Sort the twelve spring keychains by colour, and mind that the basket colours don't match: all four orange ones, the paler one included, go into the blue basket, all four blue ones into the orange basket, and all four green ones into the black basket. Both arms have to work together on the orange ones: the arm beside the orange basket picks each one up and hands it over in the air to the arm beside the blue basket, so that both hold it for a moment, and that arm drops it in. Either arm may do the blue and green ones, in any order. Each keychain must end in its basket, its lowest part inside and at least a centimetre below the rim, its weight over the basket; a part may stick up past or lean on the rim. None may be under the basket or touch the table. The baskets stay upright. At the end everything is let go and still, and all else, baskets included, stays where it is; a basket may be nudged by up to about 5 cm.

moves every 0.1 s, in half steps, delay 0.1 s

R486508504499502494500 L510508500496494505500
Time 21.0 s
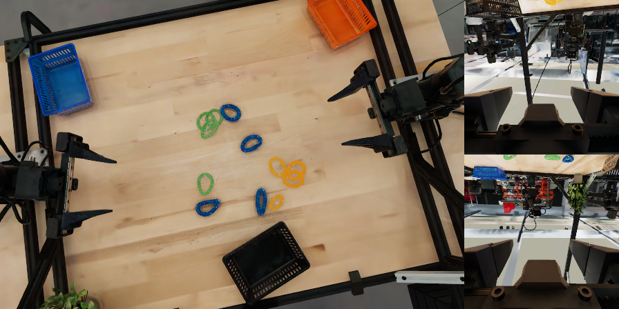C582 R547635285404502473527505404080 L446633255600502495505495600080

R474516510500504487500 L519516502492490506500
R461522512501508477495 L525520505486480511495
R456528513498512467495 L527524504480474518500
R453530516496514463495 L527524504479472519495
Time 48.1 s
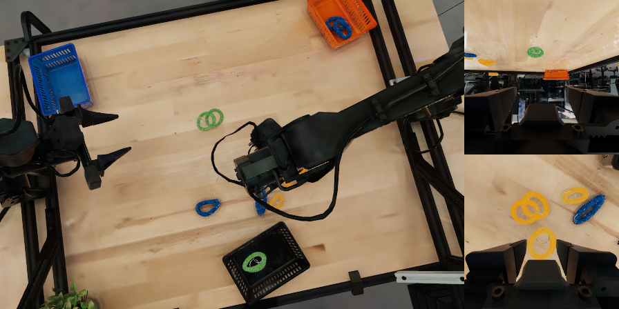C582 R526662268501600500423501436040 L443651284581547536459500591068

hold
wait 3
R484498510498502506490
R468492518493504512490
R450490526488506521490
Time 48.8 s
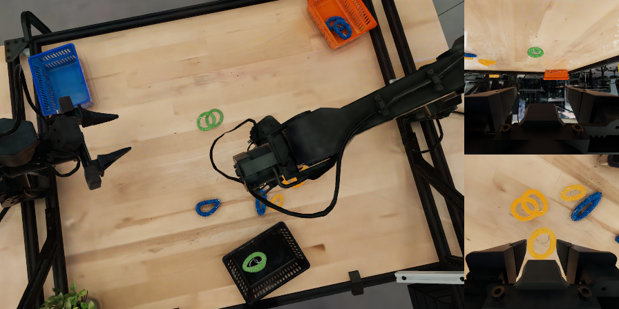C582 R522662270497600499422497437040 L443651284581547536459500591068

R444490527486508527490
R439488530484510529490
R439486530484510529490
R441486532486510530490
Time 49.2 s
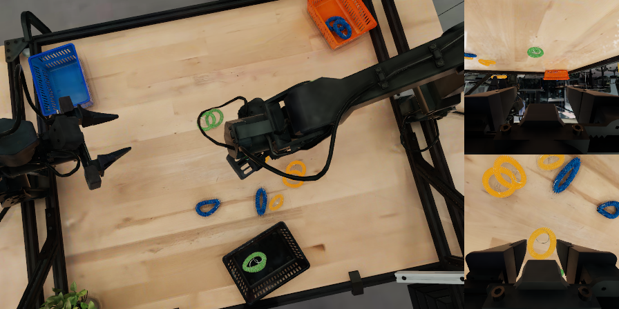C582 R511660276478597489421476444040 L443651284581547536459500591068

R441488532486510530490
R442486530484510529490
R440486529484510529490
R442486530484510529490 L519504505501502498500
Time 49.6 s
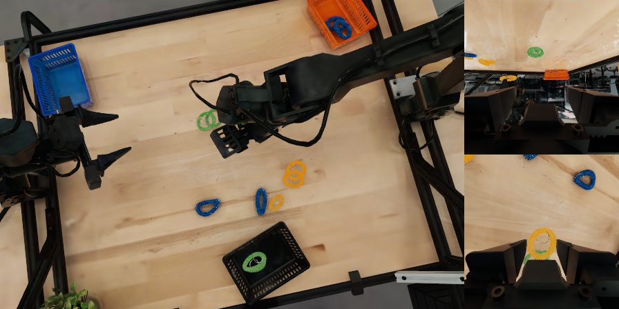C582 R499658282458589482424455453040 L443651284581547536459500591068

R441484532486510530490 L537510512
R442486533484510529490 L554514516
R442488533484510529490 L563514521
R441486532483510530490 L568514522501502498506
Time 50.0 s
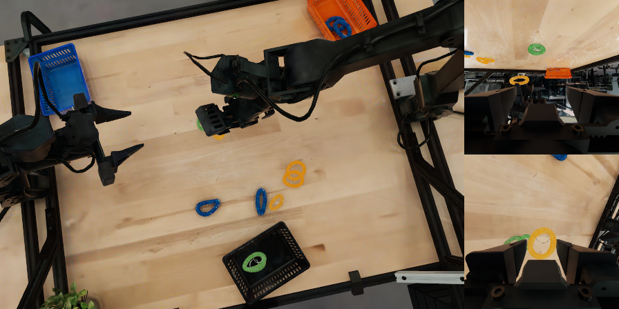C582 R487656288439576477433435464040 L453654287581547535460499592068

R442486530484510529490 L566512523501502498506
R447490527487508525490 L566514520
R452492521488508524490 L568510522500502500500
R464500512492506516490 L560504521
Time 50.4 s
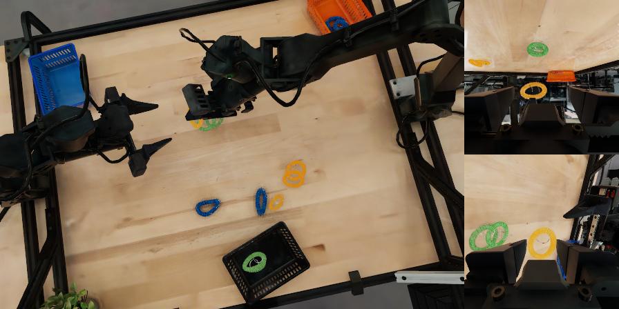C582 R476654293425561475444421475040 L466657292581546535461499592073

R473502504495502509490 L555498521501502498500
R486502501 L541500516
R494500501 L531498512
L518500510
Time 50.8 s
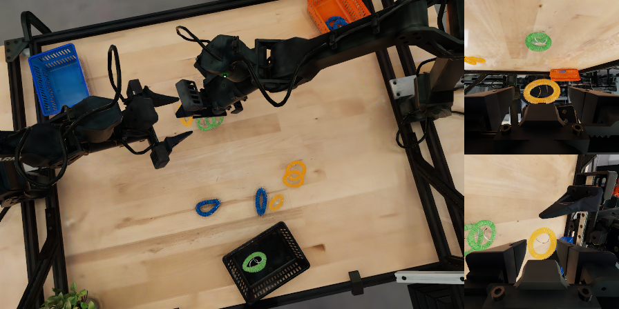C582 R473655294423558474447418478040 L475657295582546534462499592073

L512502504
L504502501500502500460
L500500500500502500460
L499500502500500500460
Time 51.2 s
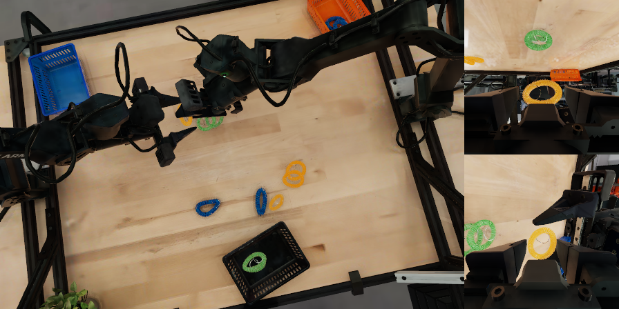C582 R473655294423558474447418478040 L476657296582546534462499593049

L501500498500500500460
L501500498500500500460
L500498500500500500460
hold
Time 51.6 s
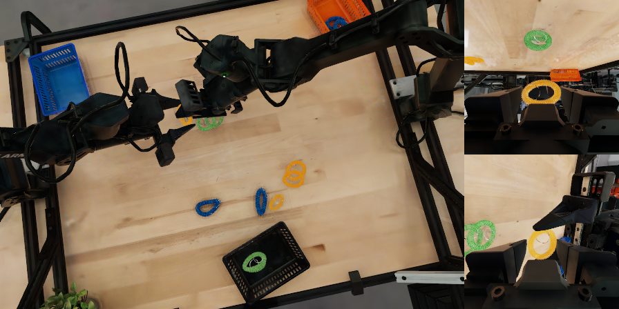C582 R473655294423558474447418478040 L476657296582546534462499592049

hold
hold
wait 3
R500498500500500500518
R501498498500500500518
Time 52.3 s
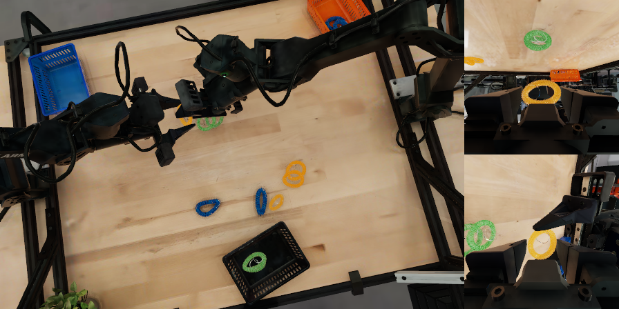C582 R473655294423558474447418478041 L476657296582546534462499592049

R504498501500500500516 L498500499
R506496502
R515490504 L488510496
R525486507 L482516490
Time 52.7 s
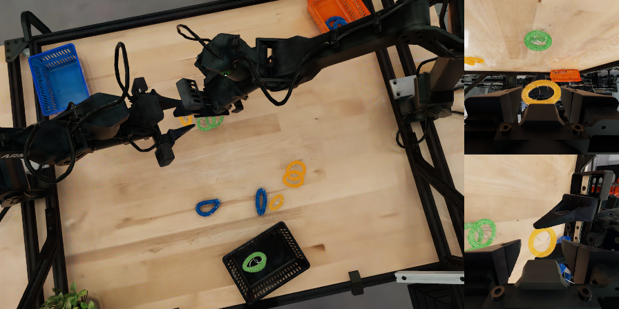C582 R474654294422558474447418478057 L475657295582546534462499592049

R535486505499502494500 L464510494496500505490
R540492499500502490500 L451496496494498511490
R550504484498504480500 L440494508490498518490
R558516470499506473500 L435502517490496525490
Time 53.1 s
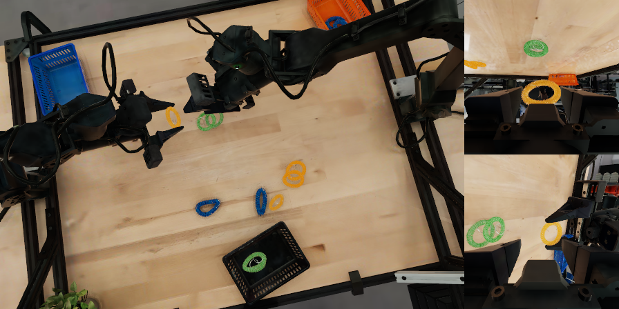C582 R482652294426562475442422478057 L466657295578553534461500592049

R560522461500508469505 L433504523489496527490
R560524461500508469505 L432504520487498528490
R559524463498508470505 L433504523486496527490
R557522461498508470500 L434502521487496525490
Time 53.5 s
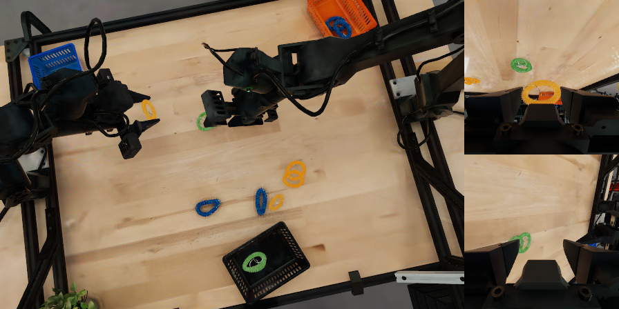C582 R494655287439576478425436482062 L453658299566570529459501591049

R557524461498506470500 L432506520487496528490
R560524461498506470500 L431504521487496528490
R558522460498508470500 L433502523489498527490
R559520463498508470500 L433502523487498525490
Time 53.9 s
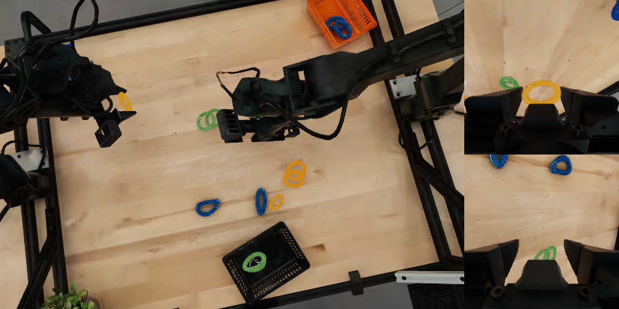C582 R505660279455587480413452487063 L439658304551583524456501590049

R560520461498506470506 L434502521487496525490
R559520463498506470506 L433504523487496528490
R558520460500506469506 L432504520487496528490
R560520461500506469500 L433502523487496528490
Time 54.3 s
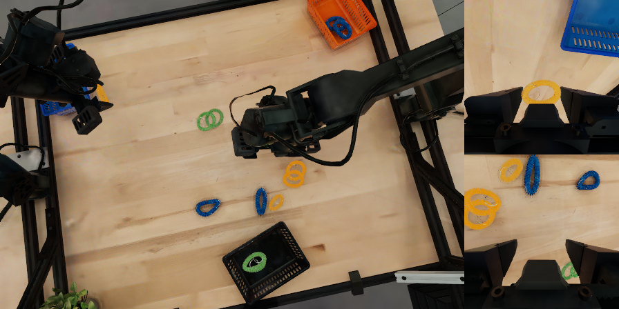C582 R516663271473594481405471492069 L425658308534592517454501589049

R560520461498506470500 L433502523487496525490
R557520461500508472500 L433502523487496525490
R555520465500508472500 L432504520486496527490
R548518470499506476500 L441504519490496525490
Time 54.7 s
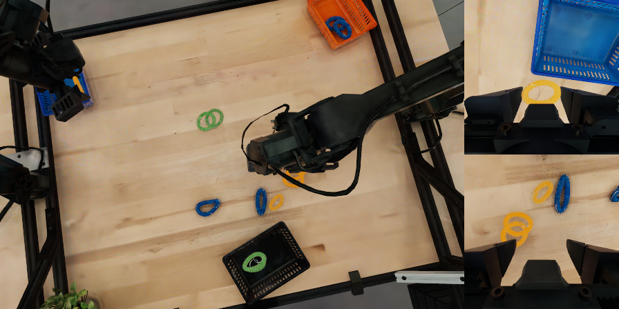C582 R528667264491598483400491497071 L412659312517598508452501588049

R531512481500502484500 L457504514493498518490
R519510487499502492500 L466504511494498513490
R513508490499500494500 L470502509493498512490
R513508493 L470502509493498512490
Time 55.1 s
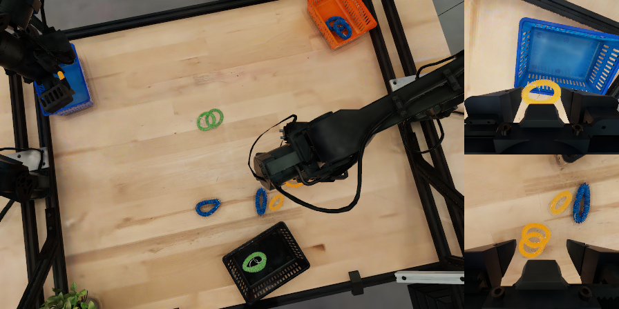C582 R532669261498598482400498499071 L404659315506600504450500586049

R511506493501500496500 L475502508497500510490
R509506495 L482502506498500506490
R504504498 L486502504
R503502500 L487502503497500503490
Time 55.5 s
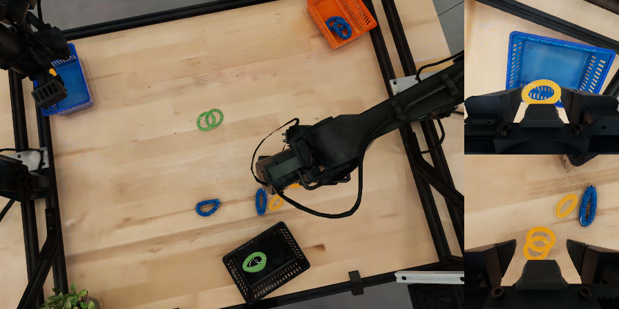C582 R534670260500598483400500499071 L400659316501600502449499586049

L489502504
L490500502499500504490
L490500502
L490502502
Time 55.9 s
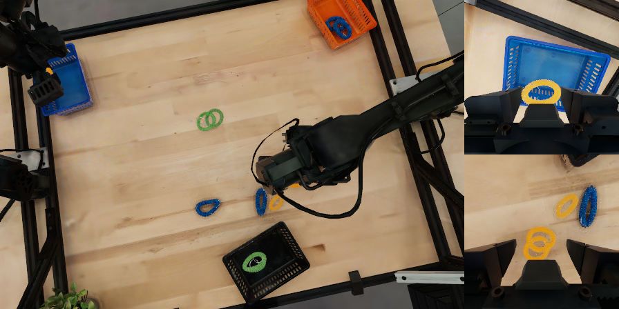C582 R534669260500598483400500499071 L398659317499600501450499586049

L492502504
L497502500
hold
hold
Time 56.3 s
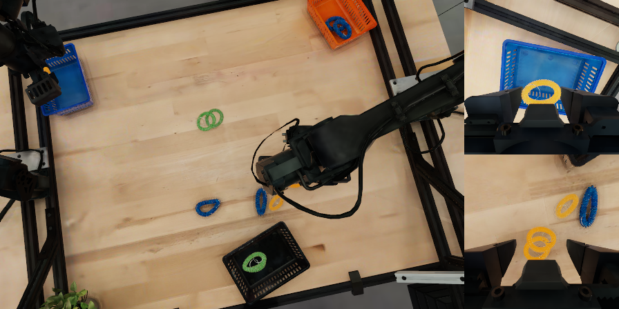C582 R534669260500598483400500499071 L397660317499600501450499586049

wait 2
L498514499
L500524500
R500520500 L502538501
R498536499 L502546501
R501540498 L500546503
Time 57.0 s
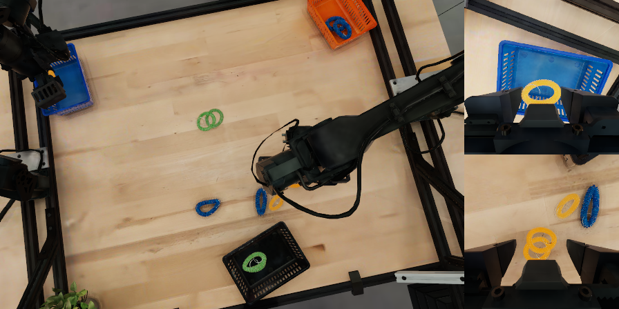C582 R534673260500598483400500499071 L397666317499600501450499586049

R498532499 L500542500
R500518500 L500534500
R501510498 L500526500
R501504498500500500460 L502518501499500502514
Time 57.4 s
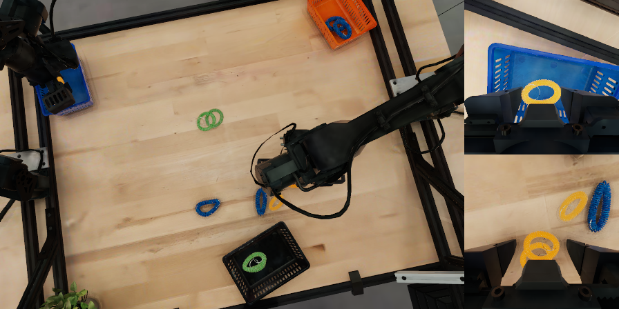C582 R534677260500598483400500499071 L397673317499600501450499586049

R500504500500500500460 L500510500499500502513
R500502500500500500460 L499502502500500500512
R501500498500500500460 L499496502
R502490501500500500460 L500480500
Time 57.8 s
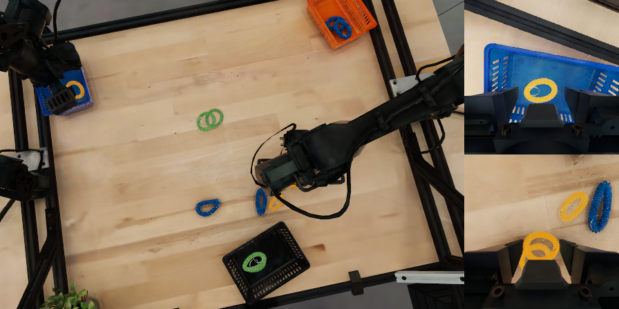C582 R534678260500598483400500499050 L397674317498600500450499586061

R500478500500500500460 L500466500
R501458498 L500454500
R500444500 L500448500
R502436501 L500444500
